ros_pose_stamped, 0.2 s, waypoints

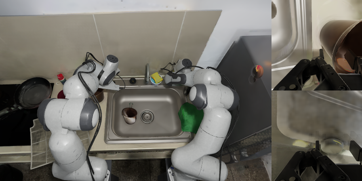R 713 -293 37, 32 12 -94, -29 96 2, 61. L 556 243 151, 0 32 -95, 0 95 32, 47. Camera -83 14 1208, 50 -1 -87, -3 -100 -1
right_pose: {position: {x: 0.7130, y: -0.2933, z: 0.0368}, orientation: {x: -0.143, y: 0.975, z: 0.034, w: 0.169}}
right_gripper: {position: 0.0612}
left_pose: {position: {x: 0.5556, y: 0.2427, z: 0.1513}, orientation: {x: -0.001, y: -0.987, z: -0.162, w: 0.001}}
left_gripper: {position: 0.0466}

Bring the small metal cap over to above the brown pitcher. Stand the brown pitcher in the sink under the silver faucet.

right_pose: {position: {x: 0.7209, y: -0.2933, z: 0.0310}, orientation: {x: -0.137, y: 0.976, z: 0.025, w: 0.169}}
right_gripper: {position: 0.0619}
left_pose: {position: {x: 0.5579, y: 0.2486, z: 0.1384}, orientation: {x: -0.001, y: -0.987, z: -0.162, w: 0.001}}
left_gripper: {position: 0.0457}
